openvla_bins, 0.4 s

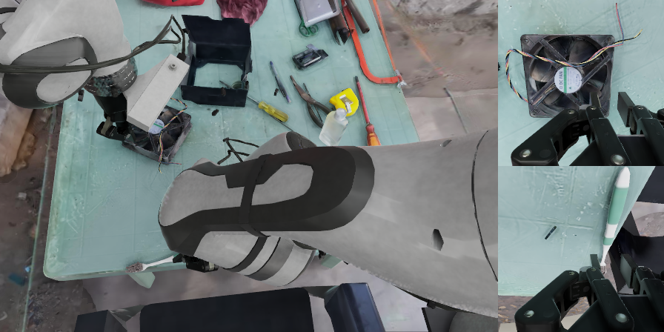R -128 152 642, -58 50 64, 28 87 -41, 31. L -229 -73 699, -7 42 90, -39 82 -41, 28. Camera 704, 7 -43 -90

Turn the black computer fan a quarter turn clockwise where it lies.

128 137 141 126 128 128 91 129 139 141 128 128 128 82
